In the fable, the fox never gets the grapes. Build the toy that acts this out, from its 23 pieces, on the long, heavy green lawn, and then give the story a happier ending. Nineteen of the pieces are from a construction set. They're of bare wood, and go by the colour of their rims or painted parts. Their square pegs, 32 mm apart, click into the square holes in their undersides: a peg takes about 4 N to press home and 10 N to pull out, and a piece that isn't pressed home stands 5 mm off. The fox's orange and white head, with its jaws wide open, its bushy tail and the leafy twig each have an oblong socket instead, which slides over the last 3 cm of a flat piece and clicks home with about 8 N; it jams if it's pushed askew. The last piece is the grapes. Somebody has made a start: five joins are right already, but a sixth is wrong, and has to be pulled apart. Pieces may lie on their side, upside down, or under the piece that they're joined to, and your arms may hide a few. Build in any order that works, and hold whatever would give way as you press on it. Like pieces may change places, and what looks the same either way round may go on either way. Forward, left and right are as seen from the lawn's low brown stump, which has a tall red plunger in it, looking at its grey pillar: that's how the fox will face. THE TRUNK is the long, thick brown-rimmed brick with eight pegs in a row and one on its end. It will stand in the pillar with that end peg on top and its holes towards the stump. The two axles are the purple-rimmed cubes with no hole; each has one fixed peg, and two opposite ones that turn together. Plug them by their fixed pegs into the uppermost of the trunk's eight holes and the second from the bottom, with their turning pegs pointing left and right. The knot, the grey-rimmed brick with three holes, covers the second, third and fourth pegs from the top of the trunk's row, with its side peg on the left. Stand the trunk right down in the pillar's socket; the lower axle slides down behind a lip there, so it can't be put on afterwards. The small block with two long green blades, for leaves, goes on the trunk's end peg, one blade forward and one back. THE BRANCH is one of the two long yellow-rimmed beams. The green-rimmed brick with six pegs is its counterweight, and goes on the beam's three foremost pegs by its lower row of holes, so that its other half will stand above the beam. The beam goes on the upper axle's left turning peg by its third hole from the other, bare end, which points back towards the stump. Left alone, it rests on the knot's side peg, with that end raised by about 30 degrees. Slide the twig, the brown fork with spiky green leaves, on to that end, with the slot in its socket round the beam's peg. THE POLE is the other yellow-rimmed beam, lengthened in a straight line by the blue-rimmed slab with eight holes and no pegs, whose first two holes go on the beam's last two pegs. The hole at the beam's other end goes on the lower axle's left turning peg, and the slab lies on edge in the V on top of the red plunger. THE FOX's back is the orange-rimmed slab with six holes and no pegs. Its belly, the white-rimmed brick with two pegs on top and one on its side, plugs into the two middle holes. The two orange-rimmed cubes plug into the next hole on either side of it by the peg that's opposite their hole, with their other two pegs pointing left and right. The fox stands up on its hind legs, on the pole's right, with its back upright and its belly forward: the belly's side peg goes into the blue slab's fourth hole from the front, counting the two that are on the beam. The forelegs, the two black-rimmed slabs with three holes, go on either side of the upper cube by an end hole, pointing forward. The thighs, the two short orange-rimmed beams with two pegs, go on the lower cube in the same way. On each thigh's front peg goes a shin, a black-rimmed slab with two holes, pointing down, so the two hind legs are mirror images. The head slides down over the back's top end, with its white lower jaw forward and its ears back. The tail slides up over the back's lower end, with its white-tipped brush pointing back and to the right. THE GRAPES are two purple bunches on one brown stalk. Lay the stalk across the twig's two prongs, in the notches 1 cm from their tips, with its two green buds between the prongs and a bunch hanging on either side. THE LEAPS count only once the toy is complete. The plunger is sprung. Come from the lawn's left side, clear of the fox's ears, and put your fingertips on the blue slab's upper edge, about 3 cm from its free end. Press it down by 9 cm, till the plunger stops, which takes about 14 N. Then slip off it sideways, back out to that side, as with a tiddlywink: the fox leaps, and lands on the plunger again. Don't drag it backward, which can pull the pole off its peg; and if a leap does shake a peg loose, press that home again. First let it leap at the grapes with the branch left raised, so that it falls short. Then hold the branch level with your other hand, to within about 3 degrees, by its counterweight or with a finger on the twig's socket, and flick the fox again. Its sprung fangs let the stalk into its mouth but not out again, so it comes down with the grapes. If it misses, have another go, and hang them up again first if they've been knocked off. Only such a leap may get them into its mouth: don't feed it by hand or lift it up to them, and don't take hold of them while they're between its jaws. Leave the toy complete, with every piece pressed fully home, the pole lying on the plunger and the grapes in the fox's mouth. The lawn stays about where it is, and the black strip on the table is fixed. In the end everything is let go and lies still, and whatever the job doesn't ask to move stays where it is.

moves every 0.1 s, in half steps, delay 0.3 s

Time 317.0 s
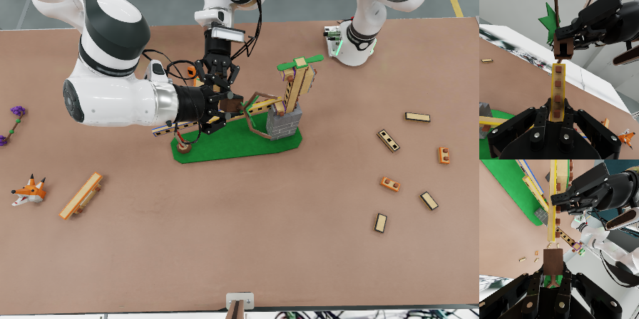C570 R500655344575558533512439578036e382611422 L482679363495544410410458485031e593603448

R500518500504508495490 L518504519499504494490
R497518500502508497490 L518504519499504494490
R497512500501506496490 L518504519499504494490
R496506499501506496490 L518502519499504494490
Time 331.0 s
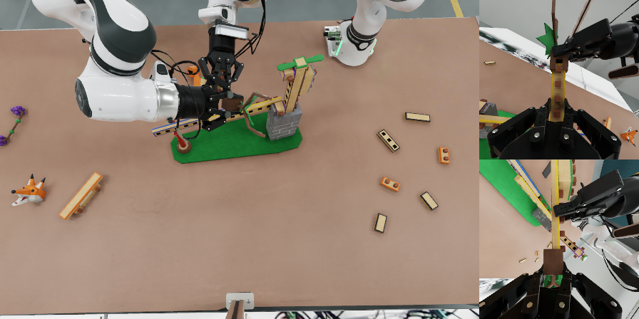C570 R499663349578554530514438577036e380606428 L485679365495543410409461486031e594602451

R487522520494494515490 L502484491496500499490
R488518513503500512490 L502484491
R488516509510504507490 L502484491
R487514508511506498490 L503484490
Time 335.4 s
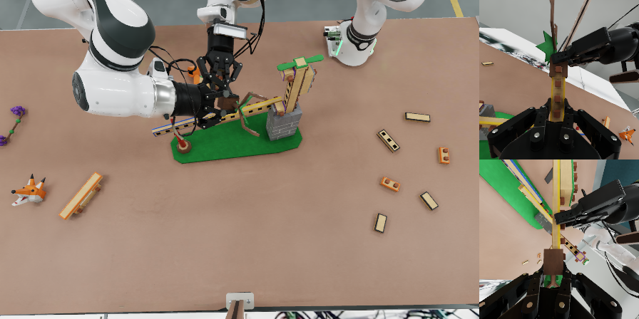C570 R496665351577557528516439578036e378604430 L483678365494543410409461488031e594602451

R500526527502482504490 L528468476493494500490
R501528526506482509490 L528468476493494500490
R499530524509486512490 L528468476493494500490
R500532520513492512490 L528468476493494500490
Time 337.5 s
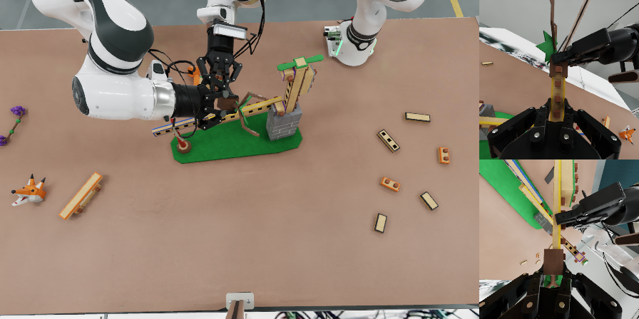C570 R496665351577556530514439578036e378605429 L483678365494543410409461488031e594602450

R512500501 L508500499
R512500501 L508500499
R512500501 L508500499
R512500501 L508500499
R512500501 L508500499
R512500501 L507500500
R509500502 L506500499
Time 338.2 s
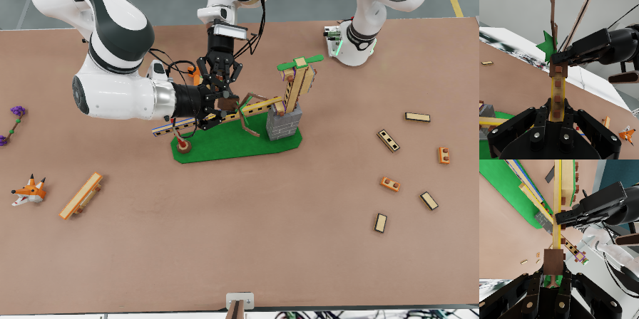C570 R496665351577556529514440578036e378605429 L484678365494543410409460487031e594602450

R506498502 L504500501
R504498501
hold
hold
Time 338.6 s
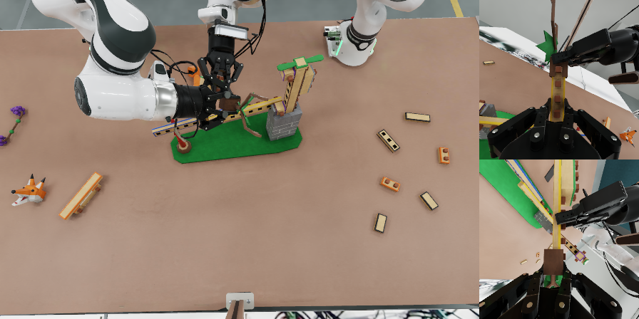C570 R497665350577556530514439578036e379605429 L484678365494544410409460486031e595602451

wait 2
R500500503501500498515
R500500503501500498515
R499500502501500498515
R497498500500500500509 L496502502
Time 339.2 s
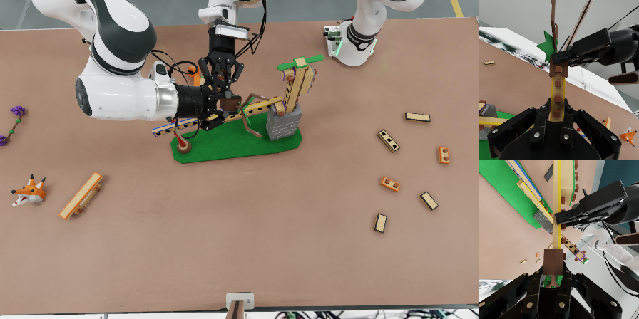C570 R498665350578556530514439578036e379606429 L485678365495544410409460486031e595601451

R495490494 L490512510
R491486488 L488518513
R490484487 L488518513
R490484487 L489516512
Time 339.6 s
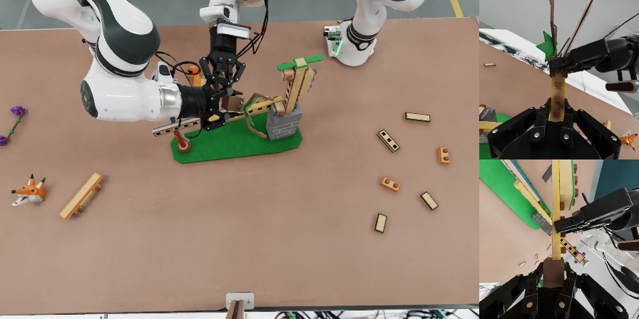C570 R499667352577555532513438577051e380606428 L486676363495543410409460486031e596601452

R491484488 L491512508
R493484490 L492510504
R493486492 L493506502
R483480492 L496504499
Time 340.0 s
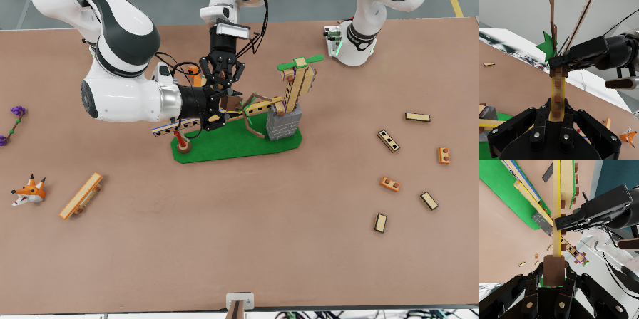C570 R499667352577555531514438577051e380606428 L485677364494543410409460487031e596601452

R473476492 L497504498
R454466488 L498504496
R439458485 L498504496
R435458484 L498502496
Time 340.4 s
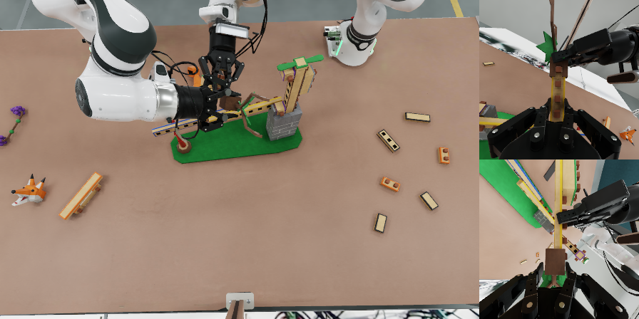C570 R498664350578556530514439578051e379605429 L485678365494543410409461487031e595601452

R439460485 L498502496
R460476493 L498502496
R480492500 L498502496
R494502505 L498502496
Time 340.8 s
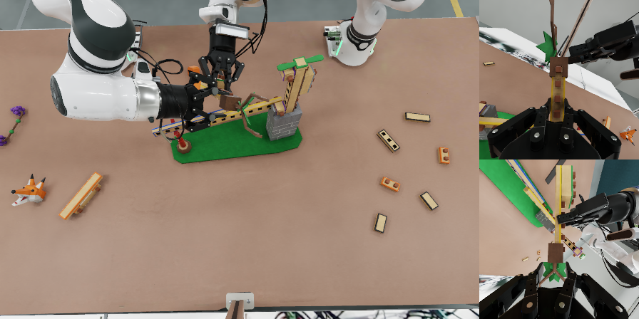C570 R490658347578555529514439578051e376604430 L485678365494544410409461487031e595601452

R500508507 L498500496
R499508504 L498500496
R499508504 L498498496
R499508504 L498496496
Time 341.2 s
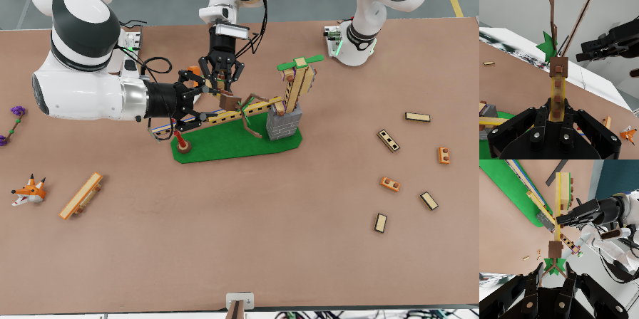C570 R486655346578555529514439578051e375603431 L485678365494544410409461487031e595601451

R500508503 L498496496
R500508503 L498496496
R500508503 L498496496
R500508503 L498496496
R500508503 L498496496
R500508503 L498498496
R499508502
R500508500
R498506499
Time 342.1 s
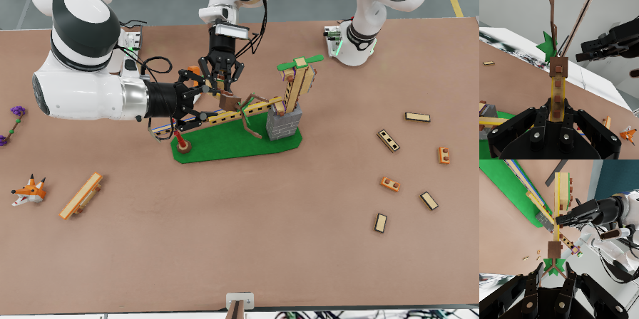C570 R486655346578555530514438578051e375603431 L485678365494544410409461487031e595601451

R498504499
hold
hold
hold
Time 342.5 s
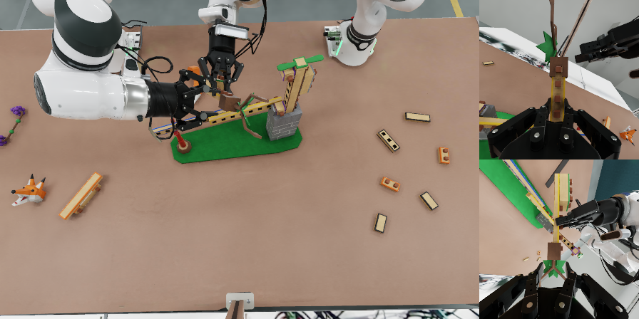C570 R486656346578555530514439578051e375603431 L484678365494544410409461487031e595601451

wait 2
L515504504
L528510506
L553516512500500497490
L577520517499502494490
L582486527496504485490
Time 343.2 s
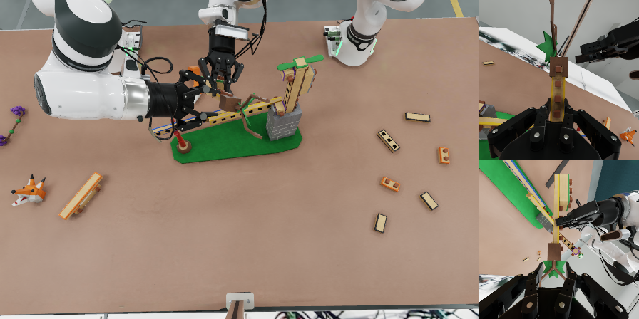C570 R486656346578556530514438578051e375603431 L485679364494543410409460487031e595601451

L579448534495508474490
L567432535494508471490
L559418539496508465490
L556414539497508460490
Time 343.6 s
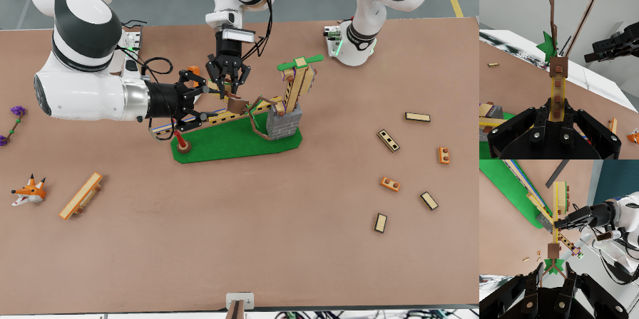C570 R486656346578555530514438578051e375603431 L491681365497543410408464486031e597600453

L554428535500506463490
L553426537500504460490
L554424538499504457490
L549440534500504463490
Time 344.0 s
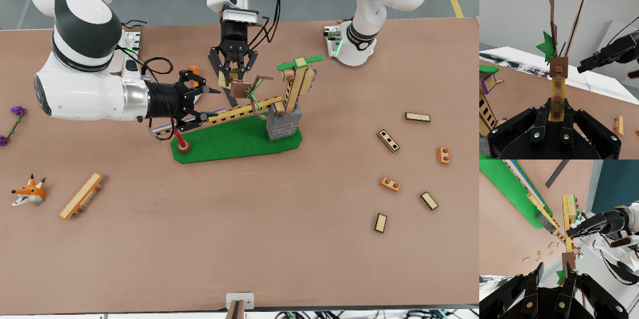C570 R486656346578555530514438578051e375603431 L495669368498539408403478493031e602597461

L547438537500504460490
L549438539499506454490
L551450543498506449490
L551460545498506446490
